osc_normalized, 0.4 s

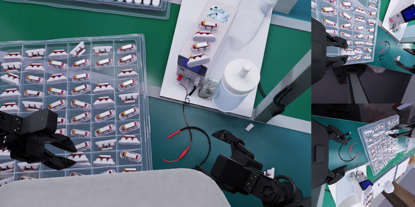R 300 -130 98, 41 52 -75, 91 -31 29, 82. L 231 209 82, -4 -53 -85, -96 -21 17, 25. Camera 150 -26 891, 31 5 -95, 16 -99 0

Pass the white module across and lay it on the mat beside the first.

[0.084, 0.552, 0.127, 0.242, -0.233, -0.138, -0.77, 0.346, -0.470, 0.064, -0.215, -0.059, 0.603, 1.00]
